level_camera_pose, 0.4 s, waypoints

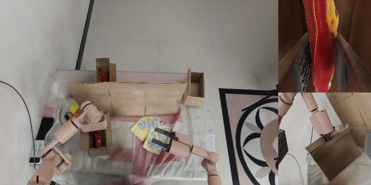R 92 1144 383, -94 -11 34, 25 49 84, 82. L -256 1288 445, 1 100 -8, 99 1 16, 20. Camera 1398, 0 87 49, 100 0 0
R523786346406489534525549584082 L436822361501600492599501516020

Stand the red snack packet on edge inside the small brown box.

L436825361501600492599500515045
